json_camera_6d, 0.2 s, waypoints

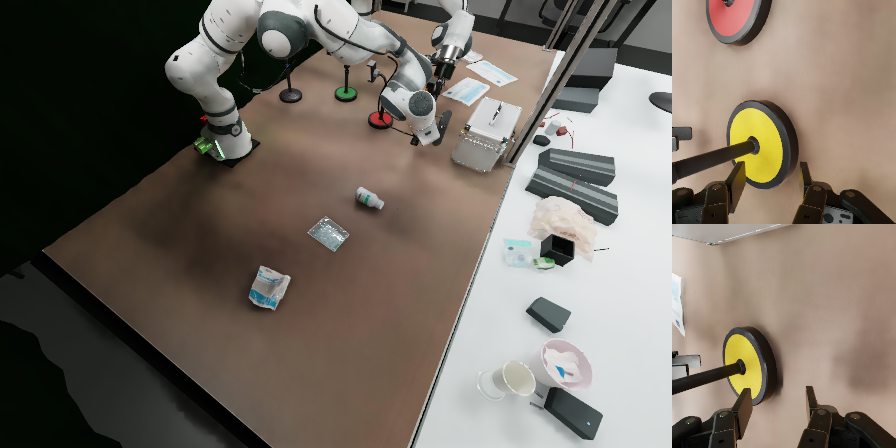R 341 -372 1126, 27 -7 96, -32 93 16, 49. L 418 -522 1219, -28 89 36, 33 -26 91, 48. Camera 765, 1 -57 -82
{"right": {"position": [0.341, -0.372, 1.126], "rotation": [0.907, 0.351, -0.233, -0.320, 0.934, 0.161], "gripper": 0.049}, "left": {"position": [0.418, -0.522, 1.219], "rotation": [-0.901, -0.375, 0.219, 0.329, -0.259, 0.908], "gripper": 0.048}}

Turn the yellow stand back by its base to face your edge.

{"right": {"position": [0.353, -0.374, 1.130], "rotation": [0.906, 0.352, -0.234, -0.320, 0.933, 0.162], "gripper": 0.042}, "left": {"position": [0.409, -0.523, 1.223], "rotation": [-0.904, -0.364, 0.223, 0.327, -0.256, 0.910], "gripper": 0.042}}
